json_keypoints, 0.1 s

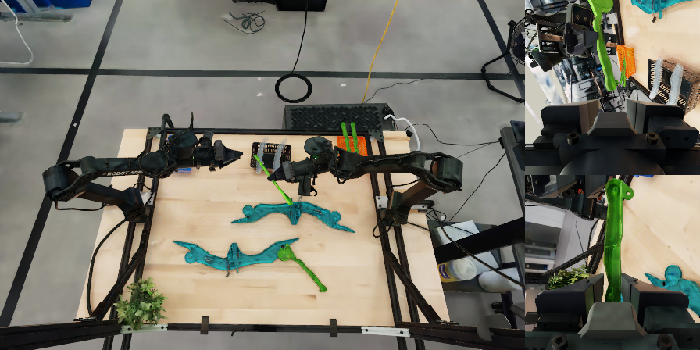R 72 -18 198, -15 92 -37, 35 -30 -89, 16. L 140 92 221, 22 -94 -25, 19 29 -94, 34. Camera -299 12 1035, 42 0 -91, 1 -100 1
{"right": {"points": [90.1, -127.8, 242.8, 66.1, -12.5, 213.8, 78.7, -23.3, 182.3]}, "left": {"points": [113.3, 205.2, 250.6, 144.8, 99.8, 195.6, 134.6, 84.1, 246.3]}}

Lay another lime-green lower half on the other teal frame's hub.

{"right": {"points": [87.9, -124.5, 244.4, 60.6, -15.2, 201.8, 69.0, -21.6, 184.8]}, "left": {"points": [115.0, 200.8, 265.4, 142.4, 100.3, 200.0, 126.4, 79.6, 247.6]}}
